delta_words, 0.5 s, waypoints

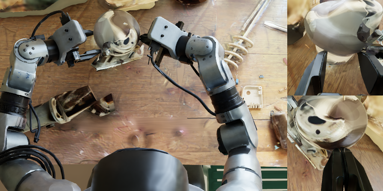R 8 788 219, -78 55 31, 39 3 92, 0. L -109 789 209, 76 57 31, 39 -2 -92, 41. Camera 865, 1 99 10, 100 -1 0

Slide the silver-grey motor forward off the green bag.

R right 37 up 22 near 57 tipaway 2 ccw 1 tipleft 2 L right 65 up 26 near 61 tipaway 2 cw 4 tipright 4 close 1
